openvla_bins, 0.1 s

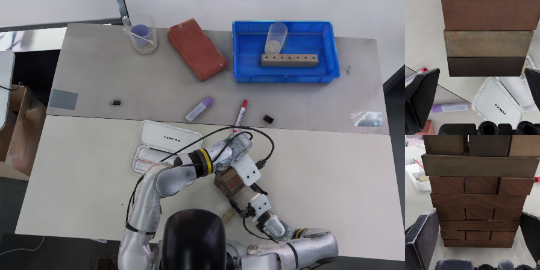R 108 167 1064, -63 -65 43, 77 -59 25, 70. L 73 82 974, -5 33 94, -78 58 -24, 80. Camera 1086, 0 -37 -93

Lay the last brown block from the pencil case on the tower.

128 128 128 128 128 128 186 126 123 124 127 130 127 255
